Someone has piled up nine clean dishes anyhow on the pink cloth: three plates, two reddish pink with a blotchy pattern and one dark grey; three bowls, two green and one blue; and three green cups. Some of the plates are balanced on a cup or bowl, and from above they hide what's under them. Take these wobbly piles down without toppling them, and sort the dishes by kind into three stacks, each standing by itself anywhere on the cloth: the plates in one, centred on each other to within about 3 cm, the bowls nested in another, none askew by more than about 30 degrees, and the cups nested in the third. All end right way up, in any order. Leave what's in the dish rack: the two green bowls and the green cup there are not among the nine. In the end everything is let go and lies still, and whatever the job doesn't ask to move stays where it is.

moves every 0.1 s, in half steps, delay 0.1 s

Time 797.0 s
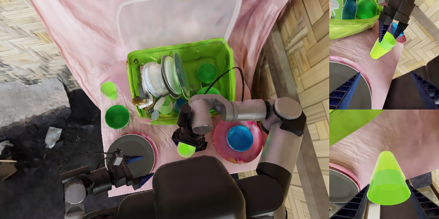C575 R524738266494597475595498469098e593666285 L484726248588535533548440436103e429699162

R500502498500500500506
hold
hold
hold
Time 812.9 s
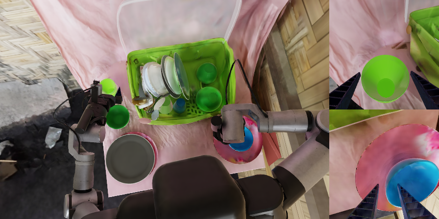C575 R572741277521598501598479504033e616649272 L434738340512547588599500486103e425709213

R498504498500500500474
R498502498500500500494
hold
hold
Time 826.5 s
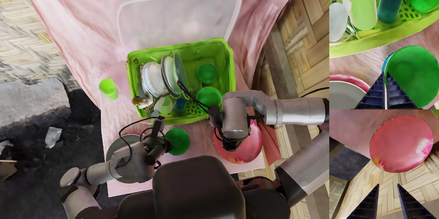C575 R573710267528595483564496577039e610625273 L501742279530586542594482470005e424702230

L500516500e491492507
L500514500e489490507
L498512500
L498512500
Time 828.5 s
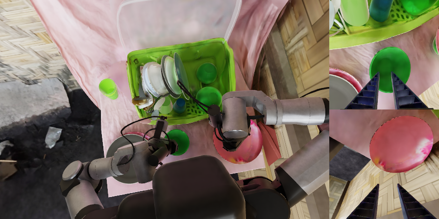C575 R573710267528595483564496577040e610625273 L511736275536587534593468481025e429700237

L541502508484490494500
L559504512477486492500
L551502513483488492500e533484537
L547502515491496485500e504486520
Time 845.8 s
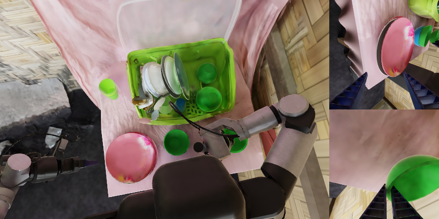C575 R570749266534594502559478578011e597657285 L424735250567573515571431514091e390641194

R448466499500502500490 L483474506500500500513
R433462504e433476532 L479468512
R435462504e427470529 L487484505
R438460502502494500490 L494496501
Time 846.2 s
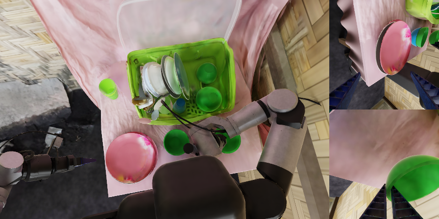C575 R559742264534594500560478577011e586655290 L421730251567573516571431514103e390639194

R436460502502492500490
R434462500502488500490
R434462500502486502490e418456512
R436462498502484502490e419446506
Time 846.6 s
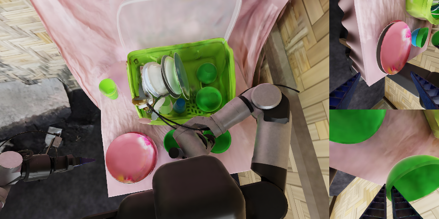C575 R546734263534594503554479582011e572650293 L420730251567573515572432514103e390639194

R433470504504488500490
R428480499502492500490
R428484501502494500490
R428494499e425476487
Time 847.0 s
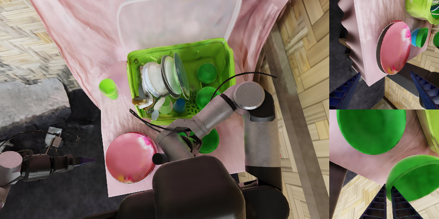C575 R534730263533594506549478584011e558645293 L420730251567573516571431514103e390639194

R426502497e425476483
R434506500502498500490
R458504498
R466504497
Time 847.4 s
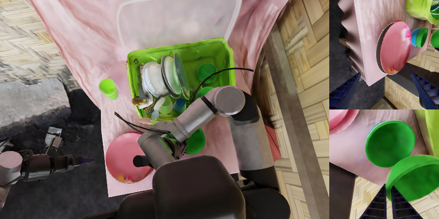C575 R520730262533594507547478585011e544642290 L420730251567573515571431514103e390639194

R464504498500498500490e461488484
R466504499e463484484
R474504501502498498490
R480504498
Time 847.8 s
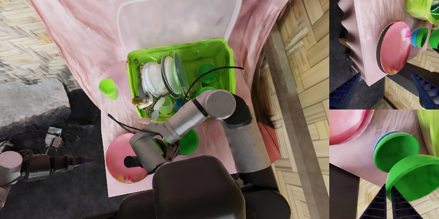C575 R513731261533594507546478586011e538642288 L420730251567573515571431514103e390639194

R484504500
R488502501
R490502501e485488492
R490502501e485486490
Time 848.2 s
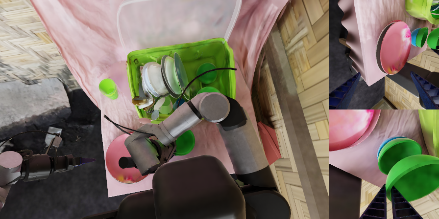C575 R510731260533594506546478586011e535642286 L420730251567573515571431514103e390639194

R488502503502498500490
R488502499
R494500499
hold
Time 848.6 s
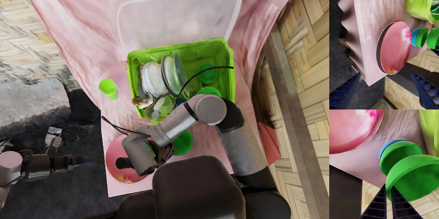C575 R508732260533594507546477586011e533641285 L420730251567573515571431514103e390639194

hold
hold
R498516502500498502490
R496528502
R500526498
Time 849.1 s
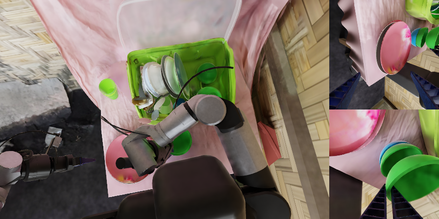C575 R508734261532594508545478586011e533642285 L420730251567573515571431514103e390639194

R500520500
R500520500
R500520498
R500518498498500500490
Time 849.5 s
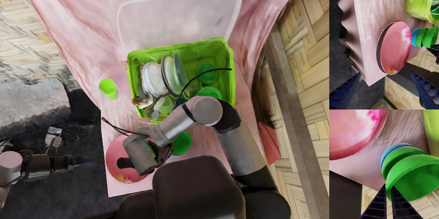C575 R508738261532594508545478587011e532644285 L420730251567573515571431514103e390639194

R502516500
R502516500
R500514498
R500510498500500500516
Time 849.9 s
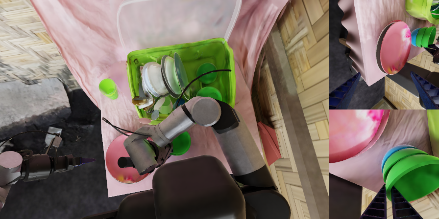C575 R508741261532594507545478587011e532646285 L420730251567573515571431514103e390639194

R502506500500500500516
R502504500500500500513
hold
hold
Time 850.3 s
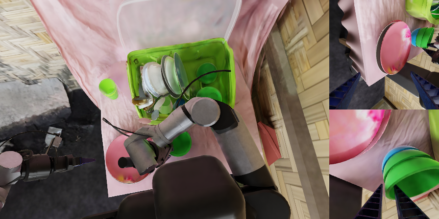C575 R507741261532595507545478587025e531646285 L420730251567573515571431514103e390639194

hold
R494482497
R488462497
R478440498
R476430500
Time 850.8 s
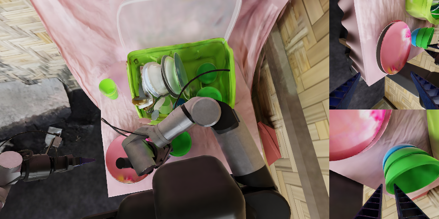C575 R506735260533594507545478587025e533643285 L420730251567573515571431514103e390639194

R515434510
R558444520
R576466520500500500540
R571482517500500500540
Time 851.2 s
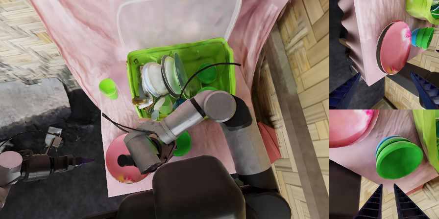C575 R512725262532595507545478586032e538636287 L420730251567573515571431514103e390639194

R571492515500500500540
R543496508500500500540
R543496508500500500533
R559494516500500500517
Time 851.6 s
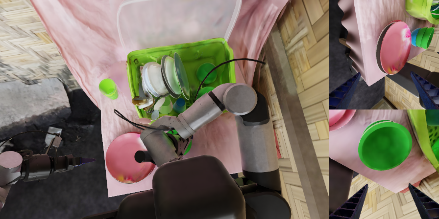C575 R525723265531595507545478586099e552633290 L420730251567573515571431514103e390639194

R573492517
R543496508
R543496508
R559492516
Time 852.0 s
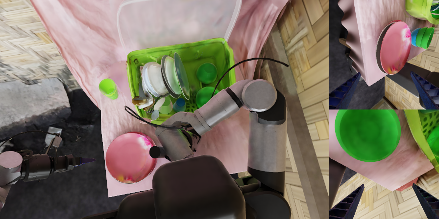C575 R536721268532595507545478587102e563631291 L420730251567573515571431514103e390639194

R567492517
R543496508
R535496507
R537496510
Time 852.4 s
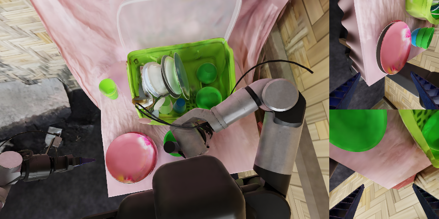C575 R545720270532595507545479587102e573629291 L420730251567573515571431514103e390639194

R535496507
R528496505
R523496506
R520498506e521486492
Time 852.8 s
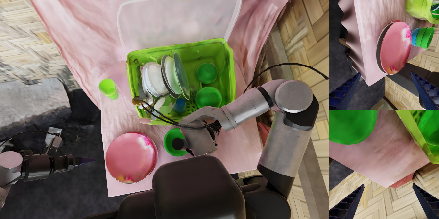C575 R551719272532595507545479587102e580628289 L420730251567573515571431514103e390639194

R518498504e517486492
R516498504
R514498503
R514498503
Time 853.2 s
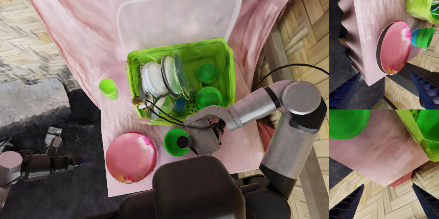C575 R555719273532595507545478587102e583627288 L420730251567573515571431514103e390639194

R508498503
R504500500
hold
hold
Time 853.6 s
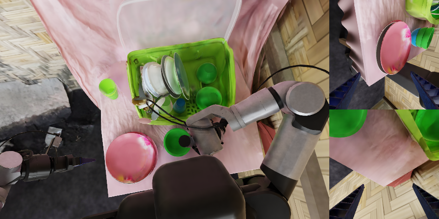C575 R556719273532595507545478587102e585626287 L420730251567573515571431514103e390639194

hold
hold
hold
hold
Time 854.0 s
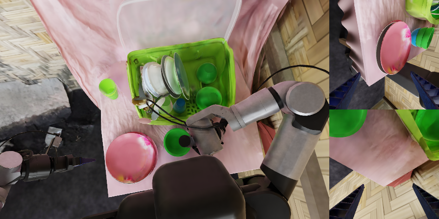C575 R556719273532595507545478586102e585626287 L420730251567573515571431514103e390639194

hold
hold
hold
hold
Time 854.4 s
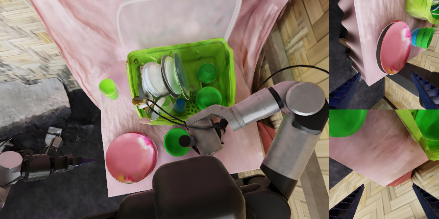C575 R556719273532595507545478586102e585626287 L420730251567573515571431514103e390639194

hold
hold
hold
hold
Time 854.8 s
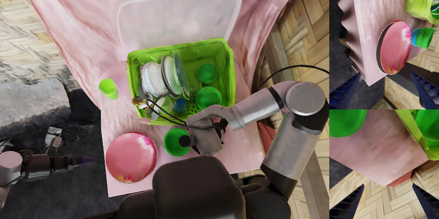C575 R556719273532595507545478586102e585626287 L420730251567573515571431514103e390639194

done
